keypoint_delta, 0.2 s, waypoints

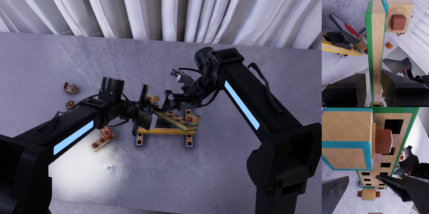R 27 556 249, -65 74 -18, -68 -66 -32, 83. L -13 579 246, 86 49 10, 27 -62 74, 16. Camera 709, -2 91 42, 100 2 0

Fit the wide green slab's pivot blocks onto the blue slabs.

R530480511503503499497497497 L501500500494512488502493511
